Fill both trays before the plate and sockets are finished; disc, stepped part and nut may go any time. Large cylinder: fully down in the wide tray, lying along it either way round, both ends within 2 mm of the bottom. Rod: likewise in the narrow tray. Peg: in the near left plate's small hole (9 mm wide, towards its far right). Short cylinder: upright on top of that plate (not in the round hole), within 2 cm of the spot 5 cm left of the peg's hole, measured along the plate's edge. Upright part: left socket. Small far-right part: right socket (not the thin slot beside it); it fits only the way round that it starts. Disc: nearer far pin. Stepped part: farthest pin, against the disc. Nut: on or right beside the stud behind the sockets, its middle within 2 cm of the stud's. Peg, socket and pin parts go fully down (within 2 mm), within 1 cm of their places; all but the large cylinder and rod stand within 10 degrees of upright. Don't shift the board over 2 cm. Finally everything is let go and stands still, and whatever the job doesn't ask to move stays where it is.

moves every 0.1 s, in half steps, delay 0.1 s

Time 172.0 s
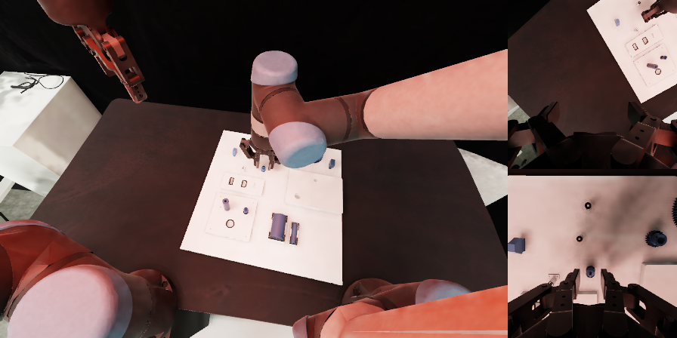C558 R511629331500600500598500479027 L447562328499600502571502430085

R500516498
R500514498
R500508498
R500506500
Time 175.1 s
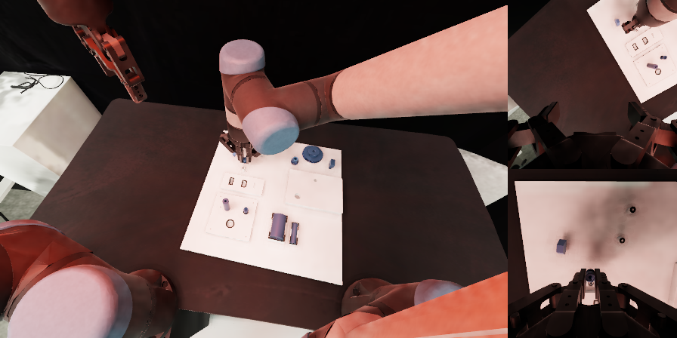C558 R497626335500600500598500479011 L447562328499600502571502430085

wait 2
R500506498
R500510498
R500512498
R500510498
R500508498
R503508496
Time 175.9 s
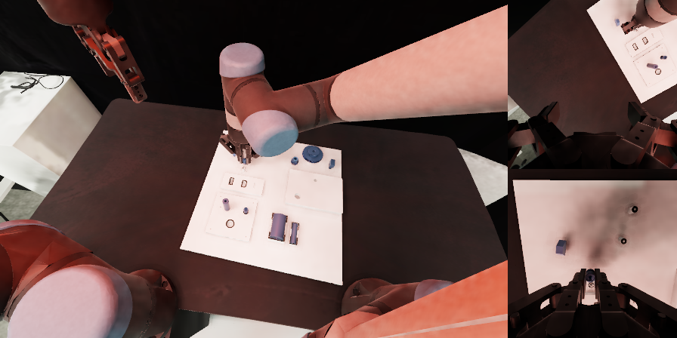C558 R497627335500600500598500479011 L447562328499600502571502430085

R503508496
R501510496
R500510498
R500510498
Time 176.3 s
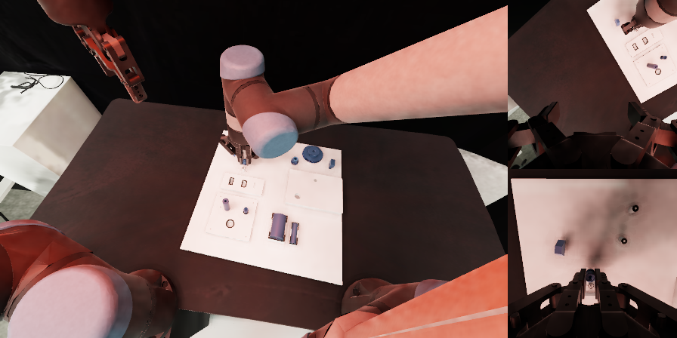C558 R497628335500600500598500479011 L447562328499600502571502430085

R502508498
R502508498
R502508498
R502510498
